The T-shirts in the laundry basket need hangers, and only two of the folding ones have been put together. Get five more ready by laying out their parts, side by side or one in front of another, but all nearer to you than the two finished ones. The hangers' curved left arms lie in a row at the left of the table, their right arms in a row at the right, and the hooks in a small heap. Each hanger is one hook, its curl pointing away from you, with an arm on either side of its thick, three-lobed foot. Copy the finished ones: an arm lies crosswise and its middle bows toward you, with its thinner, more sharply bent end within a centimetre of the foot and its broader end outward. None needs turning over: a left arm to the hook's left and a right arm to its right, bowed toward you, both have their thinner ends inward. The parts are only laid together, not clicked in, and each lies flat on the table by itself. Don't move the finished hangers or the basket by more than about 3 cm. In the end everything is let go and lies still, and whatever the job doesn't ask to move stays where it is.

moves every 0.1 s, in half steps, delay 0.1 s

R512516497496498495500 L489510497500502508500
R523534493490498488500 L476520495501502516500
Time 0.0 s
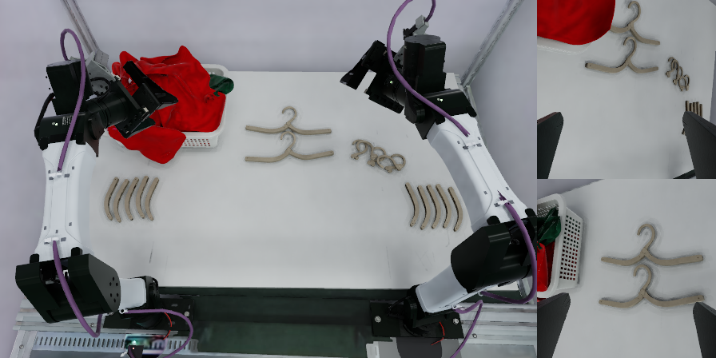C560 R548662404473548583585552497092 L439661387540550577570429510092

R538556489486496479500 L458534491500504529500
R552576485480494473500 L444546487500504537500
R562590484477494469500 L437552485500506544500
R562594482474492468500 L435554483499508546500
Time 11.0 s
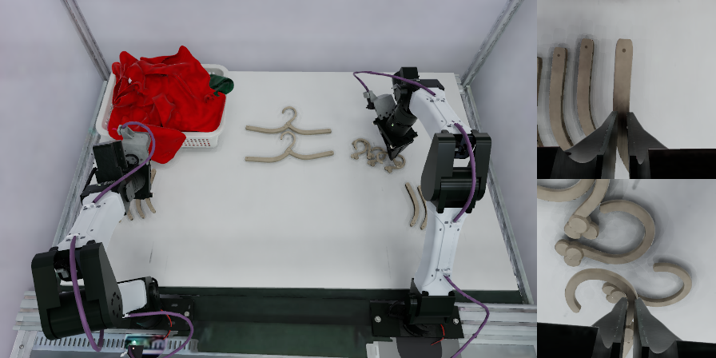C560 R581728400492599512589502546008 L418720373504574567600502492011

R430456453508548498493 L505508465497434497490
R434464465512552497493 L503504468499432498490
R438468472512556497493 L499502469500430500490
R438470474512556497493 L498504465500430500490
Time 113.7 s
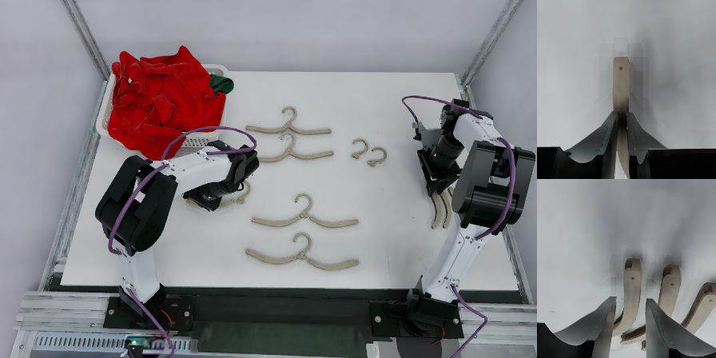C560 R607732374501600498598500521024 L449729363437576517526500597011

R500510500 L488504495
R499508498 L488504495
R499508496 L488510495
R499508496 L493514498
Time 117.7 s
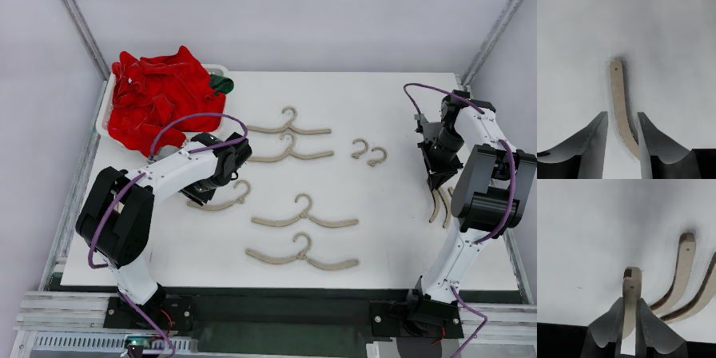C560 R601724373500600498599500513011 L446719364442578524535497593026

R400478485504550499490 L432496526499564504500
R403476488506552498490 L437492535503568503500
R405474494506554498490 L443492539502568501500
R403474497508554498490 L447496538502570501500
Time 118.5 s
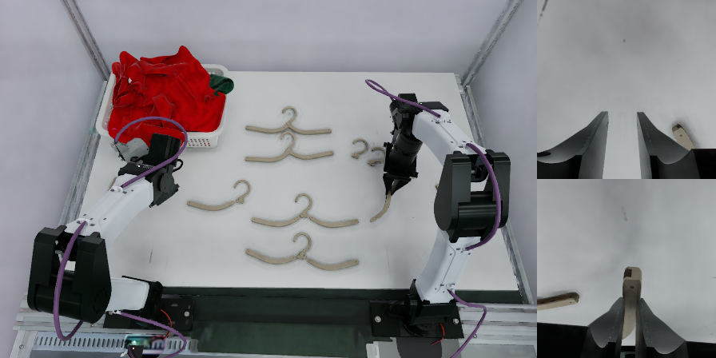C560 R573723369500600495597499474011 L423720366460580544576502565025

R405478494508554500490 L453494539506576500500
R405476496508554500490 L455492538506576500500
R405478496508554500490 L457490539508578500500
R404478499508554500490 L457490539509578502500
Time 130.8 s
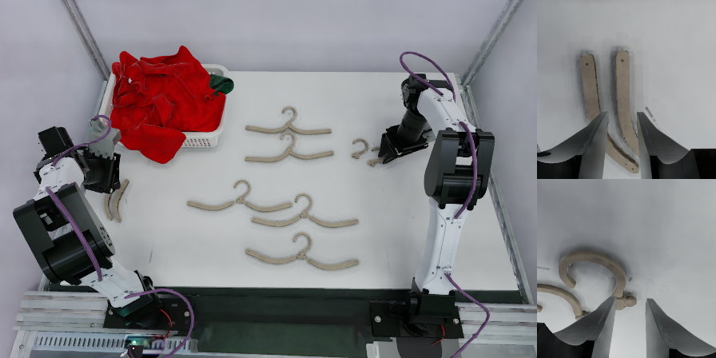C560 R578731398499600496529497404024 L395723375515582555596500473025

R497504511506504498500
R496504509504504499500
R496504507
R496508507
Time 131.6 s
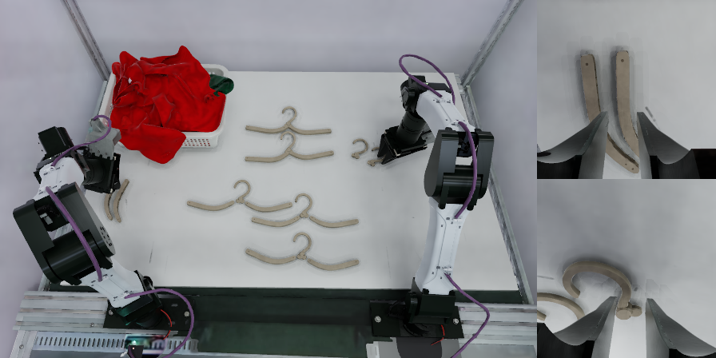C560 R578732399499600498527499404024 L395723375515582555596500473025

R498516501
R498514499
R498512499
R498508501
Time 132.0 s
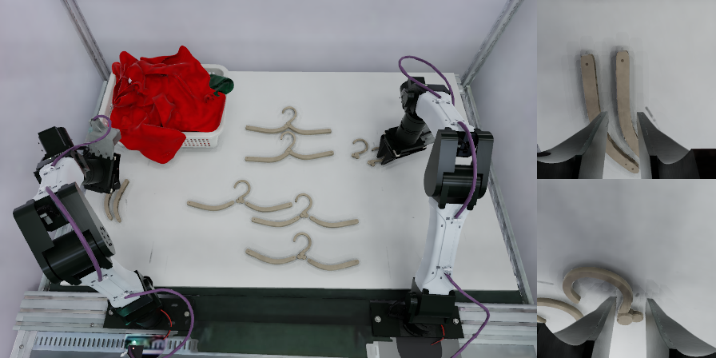C560 R578734399499600499527499404024 L395723375515582555596500473025

R498508499
R498508499
R498508499
R500506500
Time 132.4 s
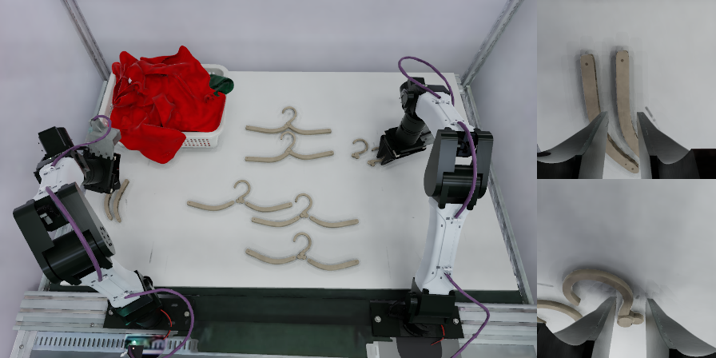C560 R578734399499600499527499404024 L395723375515582555596500473025

hold
hold
hold
hold
R500500500500500500476 L498524501
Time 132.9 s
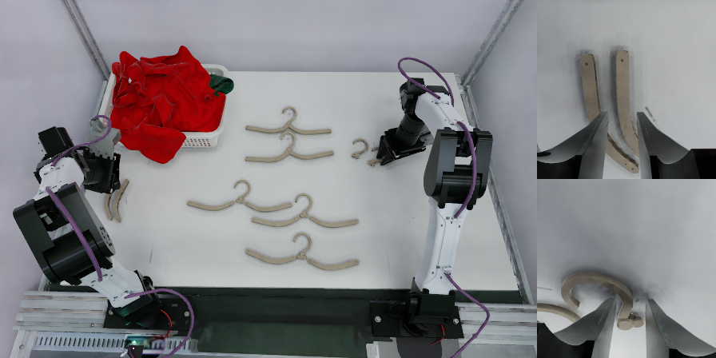C560 R578735399499600499526499404024 L395723375515582555596500473025

R500500500500500500476 L498548501500498500500
R501470498500500500485 L496550501
R501440498500500500493 L492542509
R502430499502500499493 L488524516
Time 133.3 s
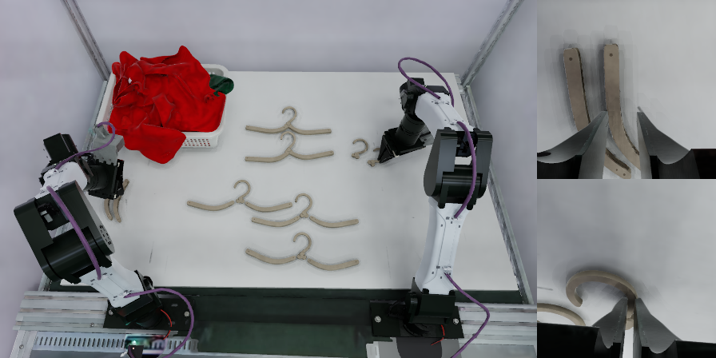C560 R578734399499600498526499404008 L396728373517583553596498473025

R493416498504498499493 L487510518507498504500
R482412488 L490508515
R459426472502492499493 L491508513
R434432467504488501493 L493506510
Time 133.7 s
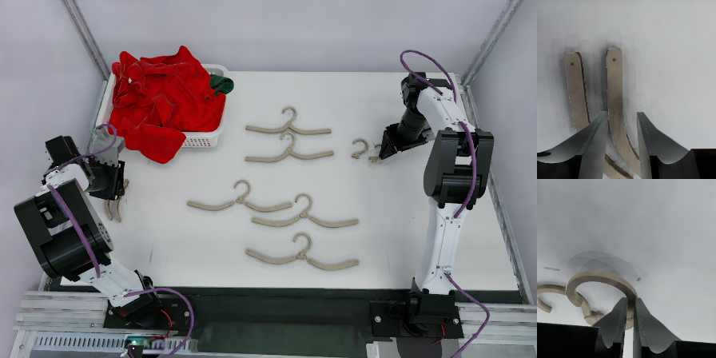C560 R577729399499600497527497404008 L396729374516582554596499473025

R420442461506484500493 L493512510
R416456455506484500493 L493520510
R419466459506484500493 L494524508
R423470464509486502493 L495526506
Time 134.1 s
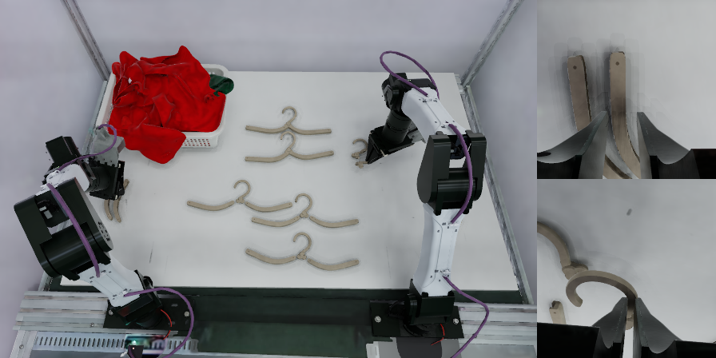C560 R565726392499600495535495406008 L395731374515582555596500474025

R425468472511486501493 L495518506
R424466474513486502493 L494510508
R422466475513486502494 L494506508
R421466473511486503494 L494504508
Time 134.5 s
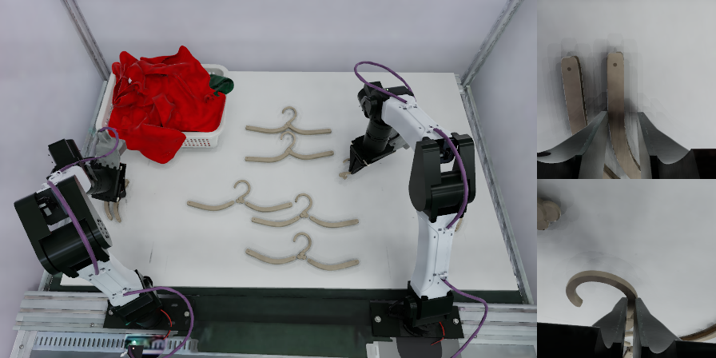C560 R554727385500600494543494410008 L395733374515582555596499474025

R421468471511488503493 L495504506
R423470470511488503494 L495506506
R422470468511488503494 L495504506
R423468470509488504494 L497502503
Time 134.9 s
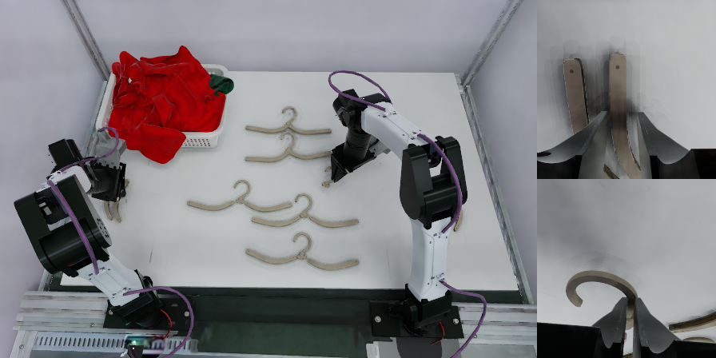C560 R541727379501600494550495414008 L395733375515582555597500474025

R421468471509488504494
R423470470509488504494 L497498503
R422472468509488504494
R422472468509486504494
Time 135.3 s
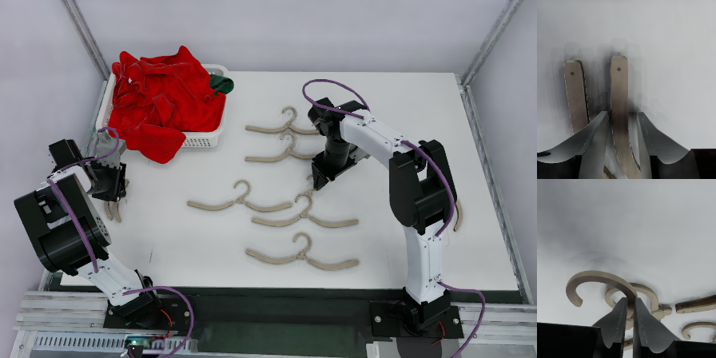C560 R529727373501600495557495418008 L395734375515582555597500474025

R422474468507486504494
R421474471507486504494
R419476473507488504494
R418480474507488504494
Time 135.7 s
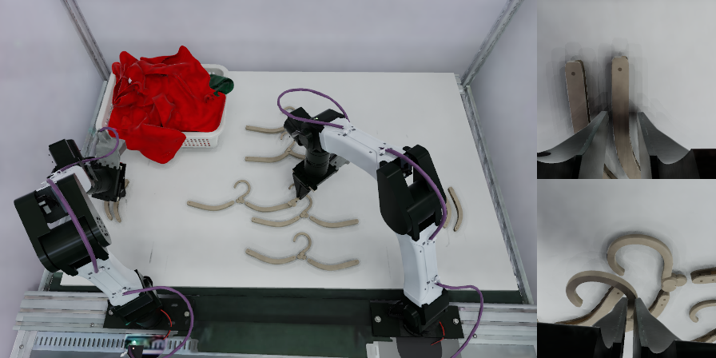C560 R517726367501600497564497424008 L395734375515582555597500474025

R418490469503488503494
R420496467502488501494
R420498469502488501494
R422498466500486500494
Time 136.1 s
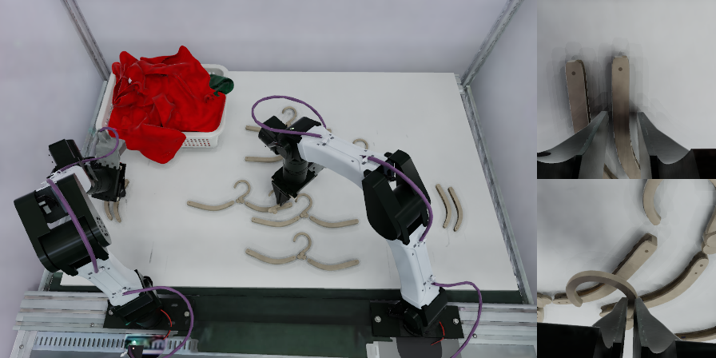C560 R504727362500600499570500429008 L395734375515582555597500474025

R423498464500486500494
R424498461500486500494
R430500458499486498494
R435496461499488498494
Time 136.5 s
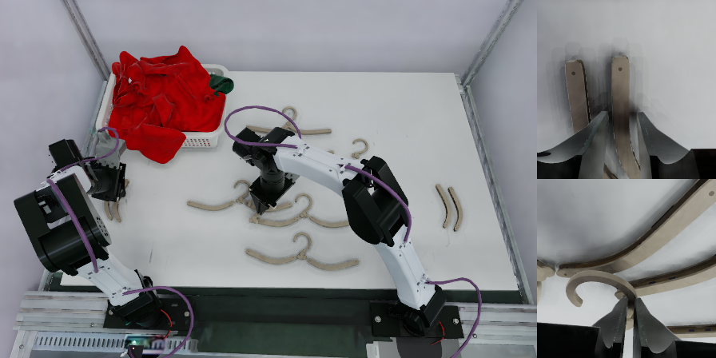C560 R491729356499600499576500435008 L395734375515582555597500474025

R452494472499492498494
R462492478499494498494
R472492481499494498494
R472490483
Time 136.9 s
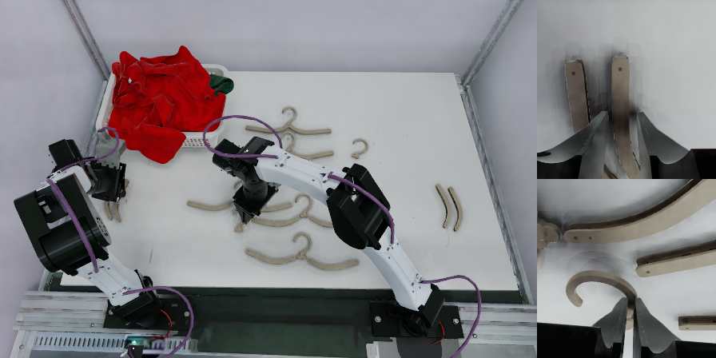C560 R483730352499600499579500439008 L395734375515582555597500474025

R481490485
R490496488
R498500494
R500504500
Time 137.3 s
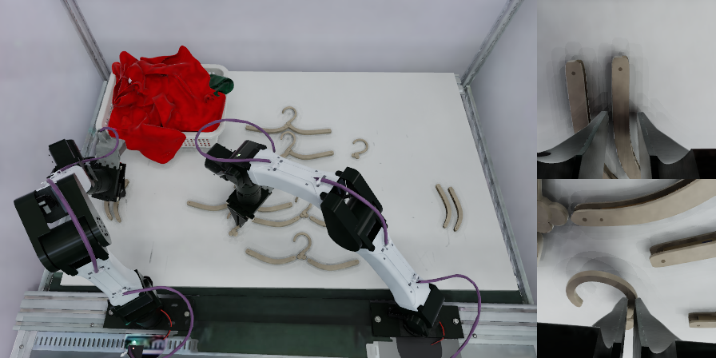C560 R479731350499600499580500441008 L395734375515582555597500474025

R500510500
R502512499
R503514497
R501514498
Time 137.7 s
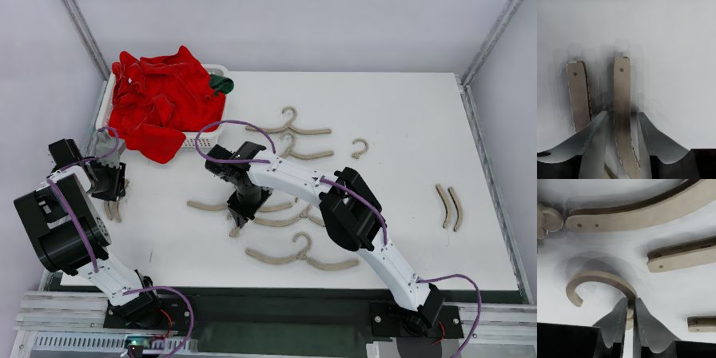C560 R480732350500600499580499441008 L395733375515582555597500474025

R500510500
R498504501
hold
hold
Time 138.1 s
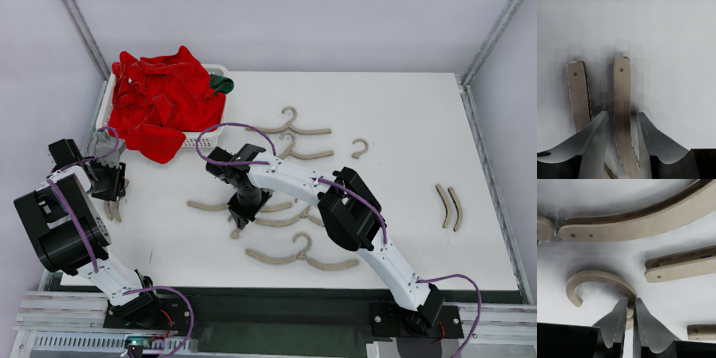C560 R480734350501600499580499440008 L395733375515582555597500474025

hold
hold
R500498500500498500528 L502500499500500500475
R500498500500498500528 L502500499500500500475
R500498500500498500524 L502500499500500500485
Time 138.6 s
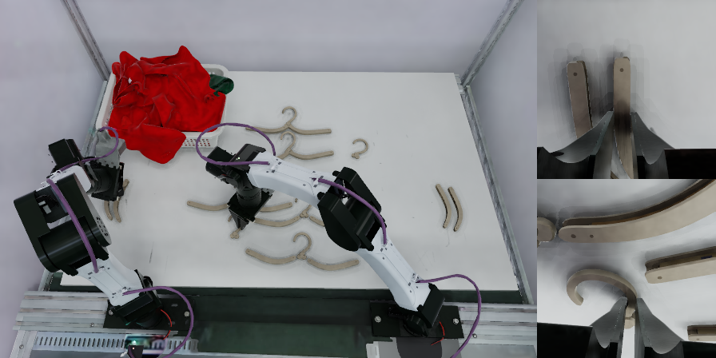C560 R480734350501600499580499440021 L395733375515582555597500474014

L502500499500500500491
L502500499500500500491
L502500499500500500491
hold
R498462501 L502464499
R498428501 L502428499
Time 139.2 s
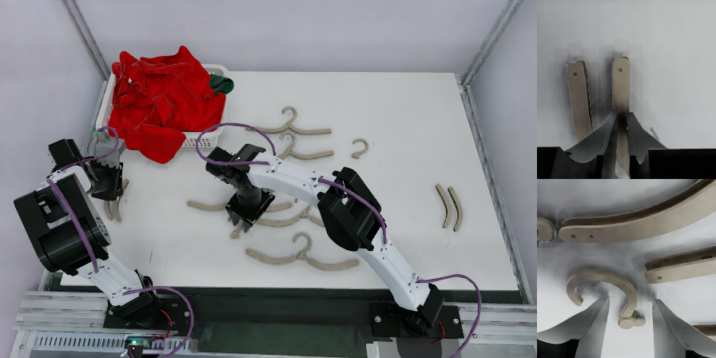C560 R480734350501600499580499440034 L395733375515582555597500474011

R511410503 L510408493500496500490
R529412500498494501500 L519398488501488502490
R565444496494490495490 L543426467498474499490
R586452502496486499490 L561458451493460496490
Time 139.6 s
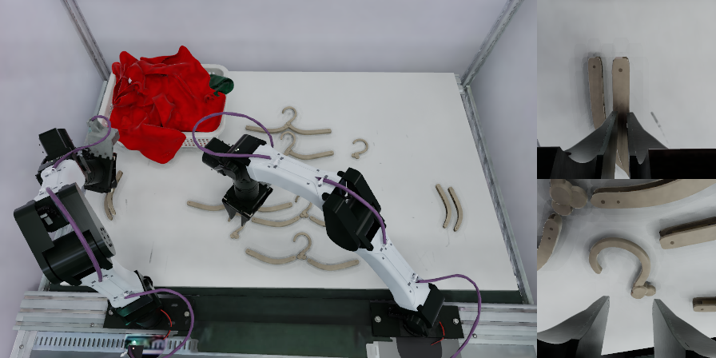C560 R479727351500600499581500442033 L394722376511581558598502478011

R599454513499484502493 L575482443490450495490
R598454524500482508500 L579498434488442493490
R587460527503480512500 L570502434488436493490
R580468525504478513500 L561500437488432495490
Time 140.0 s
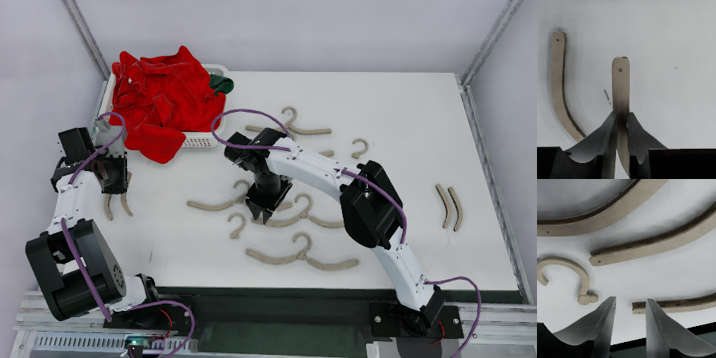C560 R493724350505600495584493446025 L404716371503581558600501493011

R579474521501476512500 L557500438488430495490
R579474521501476512500 L556502434488430495490
R581472522502476514500 L553504433489428497490
R583474520502478514500 L552506427487428498490
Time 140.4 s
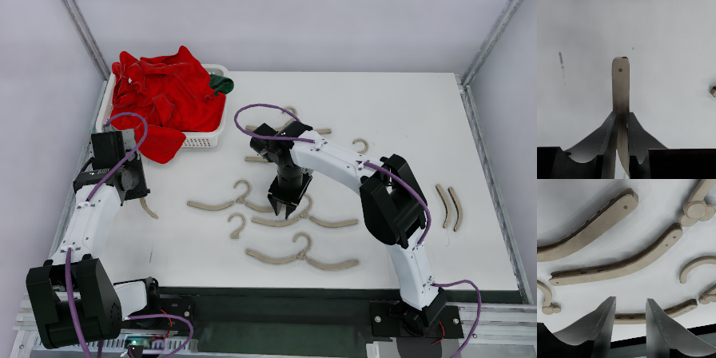C560 R506724354504600494588494454025 L416713365491583555598498519011

R584472517503476512500 L547506426487426498490
R581474520503476512500 L545504427487426499490
R582476518503476512500 L543494432490424501490
R584480517501476512500 L542484438495424504490
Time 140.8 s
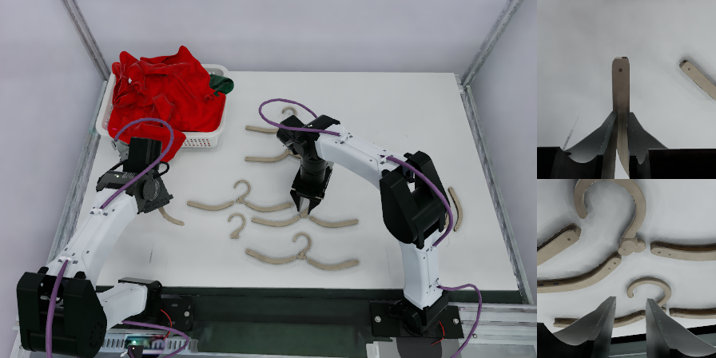C560 R521723357503600493593495463025 L429714356479587544588497548011

R586480517501476510500 L540484443497424503490
R584480517503476510500 L537492439495424504490
R584480516503476510500 L533500434493424506490
R585480513503476510500 L534500436493426506490
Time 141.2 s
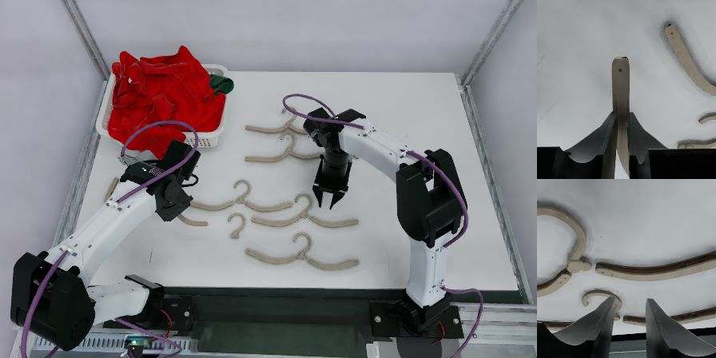C560 R535723360503600492595495471025 L440712349470589534570496571011

R587480514503476510500 L536500438494426508490
R587482514503474510500 L534498438496428507490
R587482512503474510500 L513496452498444509490
R586484511502474508500 L494496464498462509490
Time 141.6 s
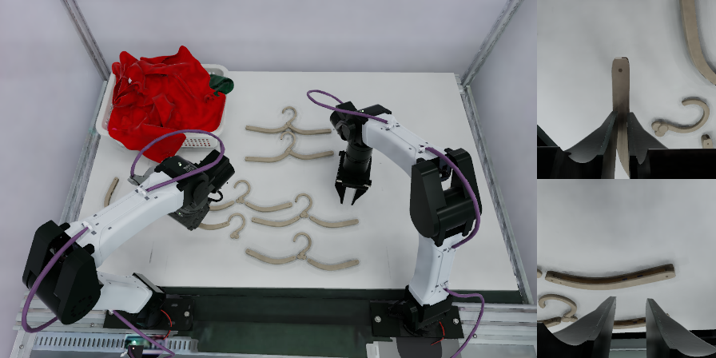C560 R547723362502600491597496478025 L450712344464590523549497587011

R586482511502474508500 L478496473496476509490
R586482511502474508500 L477494479495488510490
R588482510502474506500 L480496481493494510490
R591484511504476505500 L480496483492498509490
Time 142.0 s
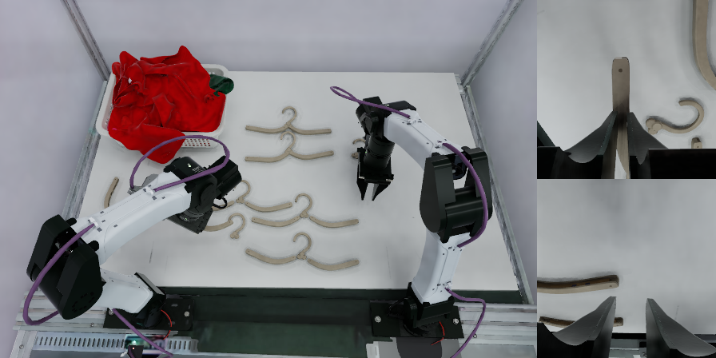C560 R560723366501599490599498487025 L451712341461590519535495593011

R591484511504476505500 L483498486494500508490
R591484511501474504500 L487498489496502507490
R591486513501474504500 L492498494
R590488516501474502500 L495500497
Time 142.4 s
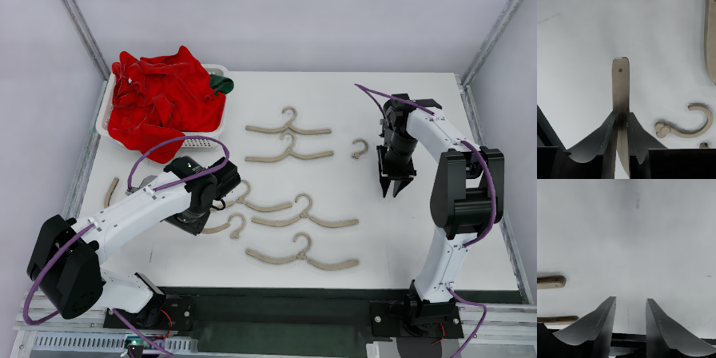C560 R575722368500600490600499497025 L449712339458589516534499594011

R592496515499474502500
R593504511496474501500 L499500502
R592504509496474501500 L499500504
R593504511496476501500 L499500504
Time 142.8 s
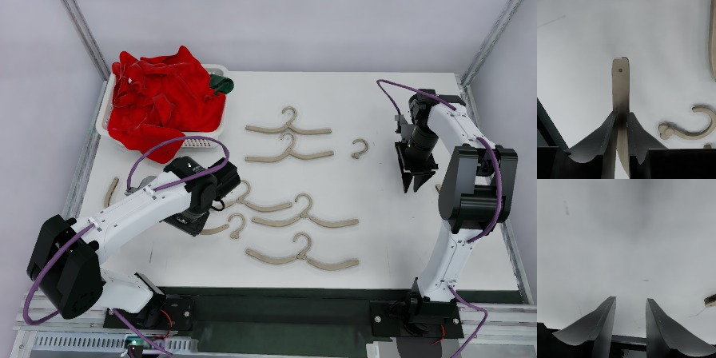C560 R589723371501600490600500506025 L449712339457589515534500594011

R586502511496476501500 L499500504
R577500509496478501500
R564500505497480503500
R540496501499486502500
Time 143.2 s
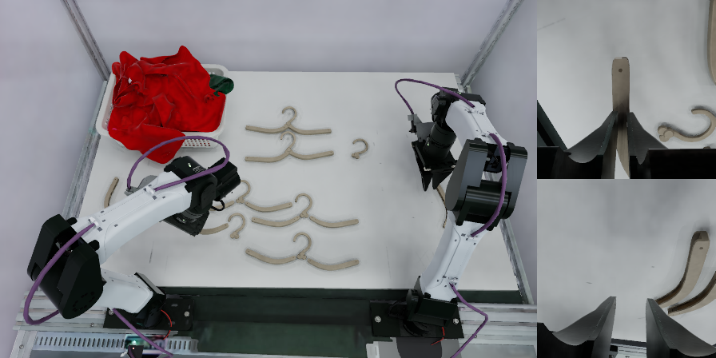C560 R602724374503599489599499515025 L449712339457589516534500594011

R534496501499488502500
R529496500499490502500
R530496502499492502500
R531498499499494502500
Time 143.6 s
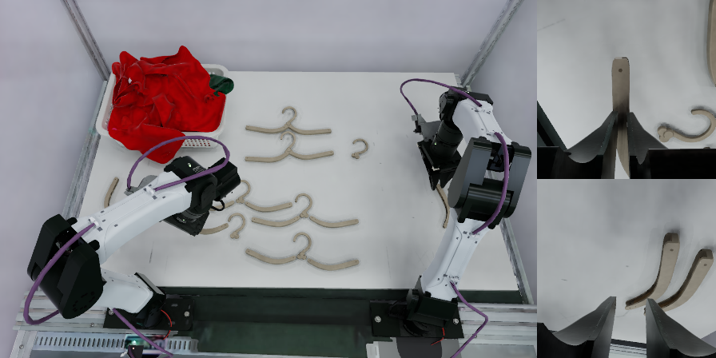C560 R606724374503599489598499521025 L449712339456589516534500594011

R529496498
R524496497
R524496497499496502500
R522496498
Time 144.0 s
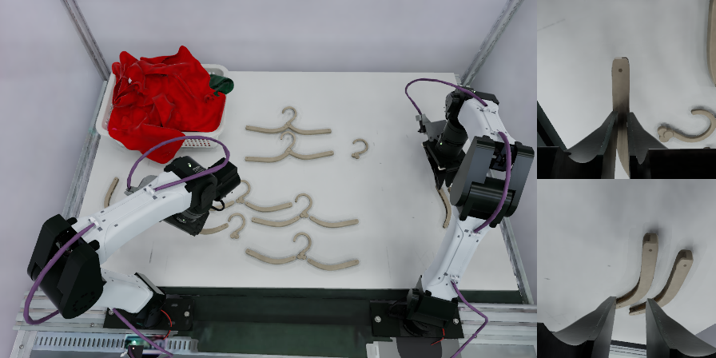C560 R610725375504599489597499523025 L449712339456589516534500594011

R518496497
R512496497
R507494496
R505494494
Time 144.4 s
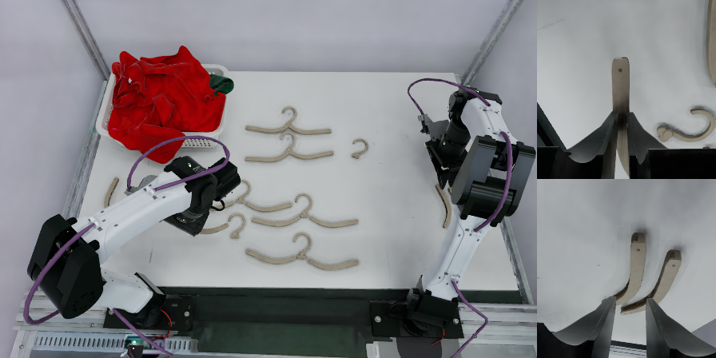C560 R612725375504599488597499524025 L449712339457589516534500594011

R503496497
R501498498
hold
hold
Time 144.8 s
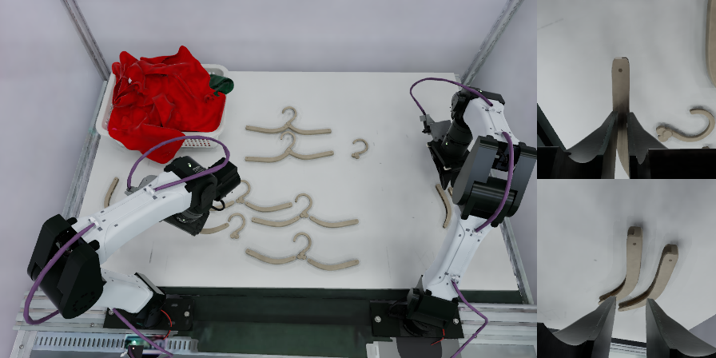C560 R613724375504599488597500524025 L449712339457589516534499594011

hold
hold
R498522501 L482520503503500512490
R500544500 L462538507507500525490
R500550500 L464562504507500525490
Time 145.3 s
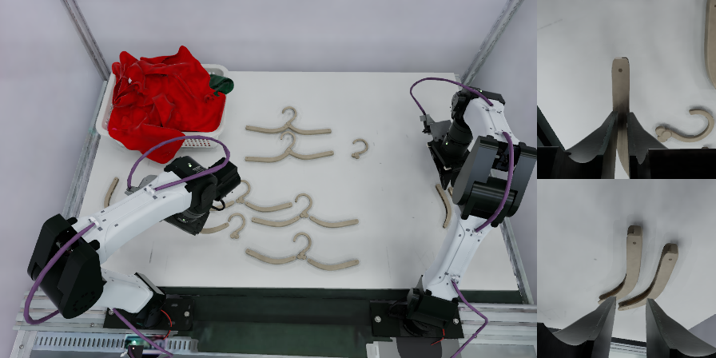C560 R613724375503599488597500524025 L448712340456588517534499594011

R499552498 L471576500504500520490
R501536502 L486578502505500509490
R501522504 L495574506507500502490
R501514504 L499556504506500500490
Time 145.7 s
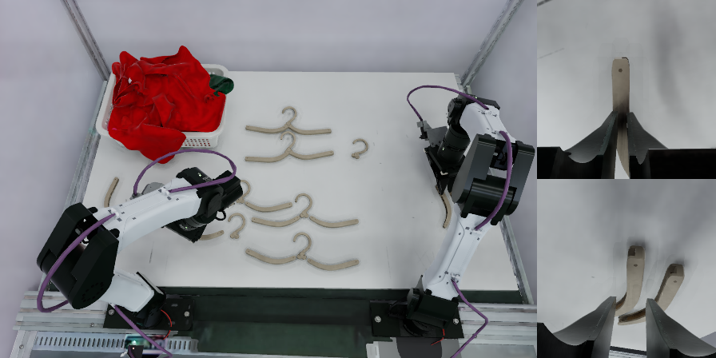C560 R613730374503599486597500524025 L444722339447583517535503594011

R500512500 L499542504506500500490
R498510499 L499530504
R498514499 L496522499
R498516501 L492516494
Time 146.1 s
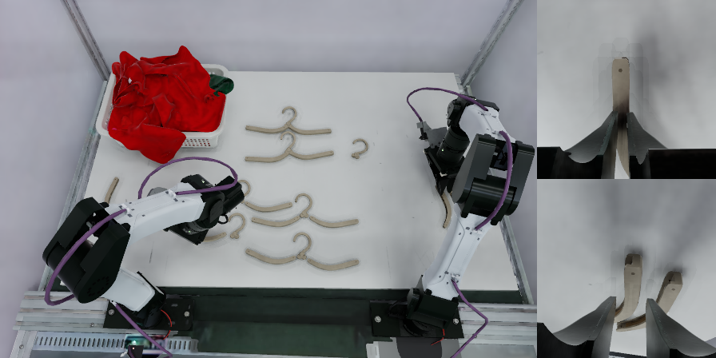C560 R613731374503599487597500524025 L445728341448583519535500594011

R498518501 L491510492
R500518500 L489508491
R500514500 L488508489
R500508500 L487508489
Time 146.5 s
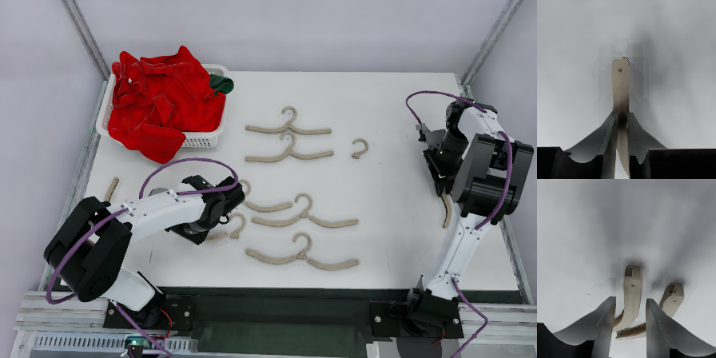C560 R613733374503599488597500524025 L446729341449584520535499594011

L489514491
L493516496
L498514499
L500514500
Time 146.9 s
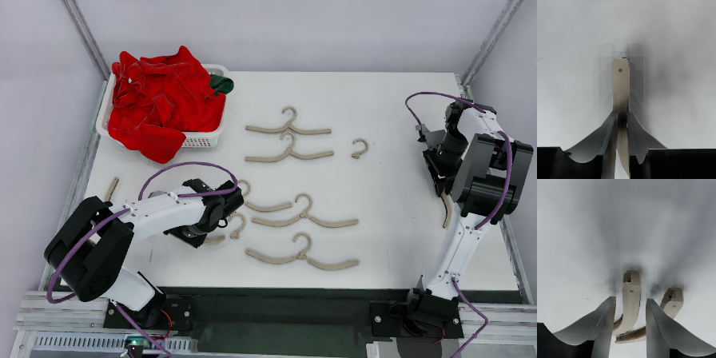C560 R613734374503599488597500524025 L444731340447583519535500594011

L501514502
L507512502
L512508505
L514504504
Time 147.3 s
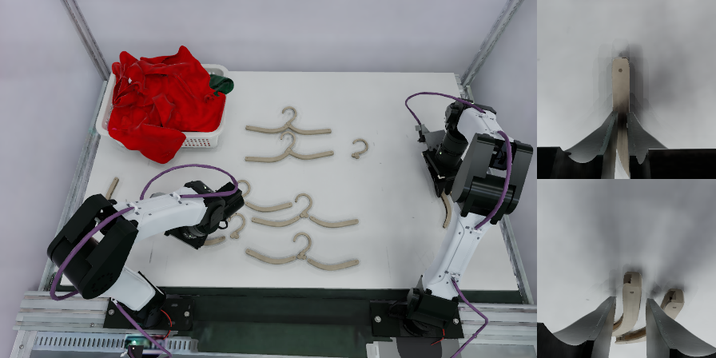C560 R613734374503599488597500524025 L444733340447583519535500594011

L512500505
L512498505
L512498505
L510498505
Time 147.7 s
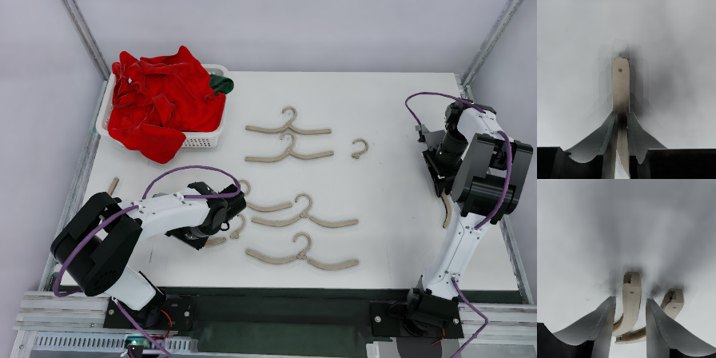C560 R613734374503599488597500524025 L444733340446582520536501593011

L510498505
L512498505
L512498505
L509498504
L506498500
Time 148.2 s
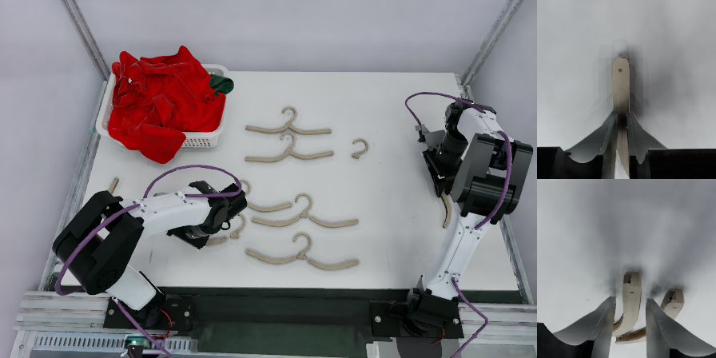C560 R613734374503599488597500524025 L445733340446582520535500594011

L506498498
L504498499
hold
hold
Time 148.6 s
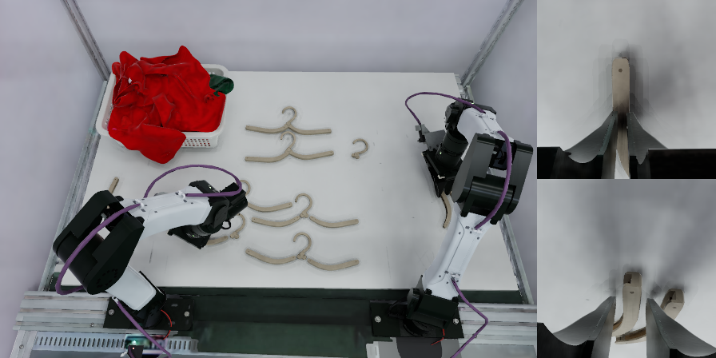C560 R613734374503599488597500524025 L446733340447582520535500594011

hold
hold
R500500500500500500476 L500498500500500500524
R501500502500500500476 L500498500500500500524
R500500500500500500485 L500498500500500500522
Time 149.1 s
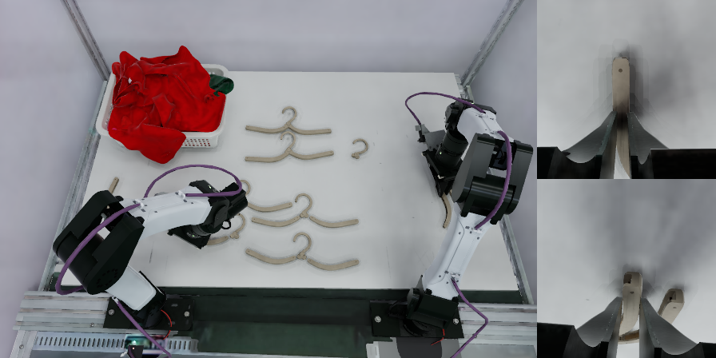C560 R613734374503599488597500524013 L446733340447582519535500594022

R501500502500500500490
R499500502500500500490
R501500502500500500490
hold
R499466502 L498464501
R499432502 L498428501
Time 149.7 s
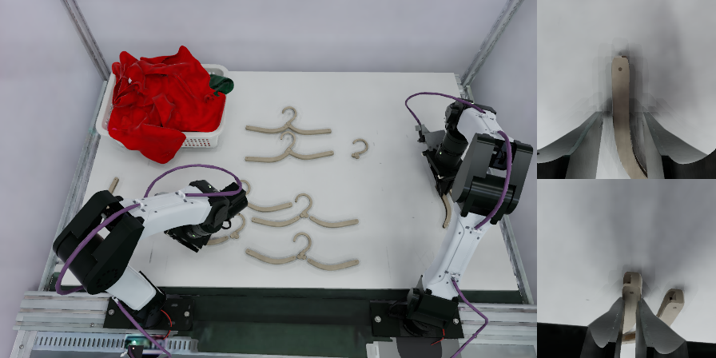C560 R613734374503599488597500524011 L446733340447583519535500594034

R487414499500504500490 L489412505500506500500
R477406492500508500490 L474414503498512501500
R447428476498516501490 L441452506491528507491
R424442466500526500490 L420480517488542510491
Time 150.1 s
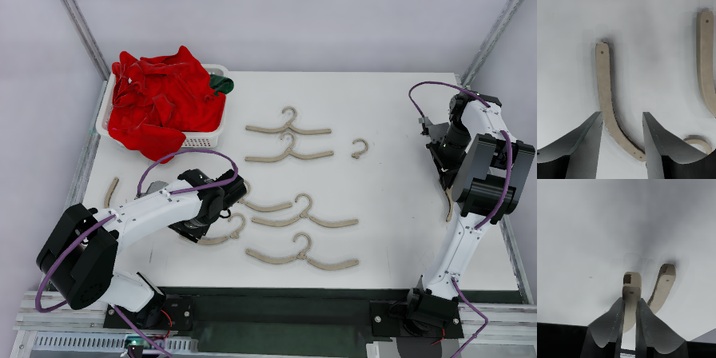C560 R613728375502599487597501523011 L447721343452584525537494593033

R405454467502532499490 L411498532491554511493
R396464463502536499490 L412510540493564510500
R399472467502540499490 L420512548495570510500
R401476468504542499490 L427512558496572507500
